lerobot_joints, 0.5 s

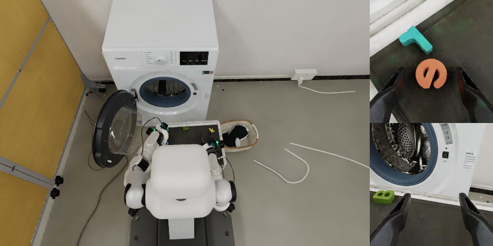R joints 8 -5 2 6 4 10 -2, 357 -147 544, 97 23 -3, 23 -97 5, 41. L joints -38 11 -49 49 -39 -10 33, 388 77 481, 58 -39 -72, -55 -83 0, 41. Camera -132 -11 1608, 46 -2 -89, -3 -100 1
{"right_j1.pos": 8.5, "right_j2.pos": -4.7, "right_j3.pos": 2.4, "right_j4.pos": 5.6, "right_j5.pos": 4.2, "right_j6.pos": 10.0, "right_j7.pos": -2.1, "right_grip.pos": 100, "left_j1.pos": -38.3, "left_j2.pos": 10.9, "left_j3.pos": -48.8, "left_j4.pos": 49.2, "left_j5.pos": -39.4, "left_j6.pos": -10.0, "left_j7.pos": 33.3, "left_grip.pos": 100}

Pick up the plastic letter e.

{"right_j1.pos": 8.5, "right_j2.pos": -4.7, "right_j3.pos": 2.4, "right_j4.pos": 5.6, "right_j5.pos": 4.2, "right_j6.pos": 10.0, "right_j7.pos": -2.1, "right_grip.pos": 100, "left_j1.pos": -38.9, "left_j2.pos": 9.4, "left_j3.pos": -49.3, "left_j4.pos": 53.2, "left_j5.pos": -38.8, "left_j6.pos": -11.3, "left_j7.pos": 30.7, "left_grip.pos": 100}
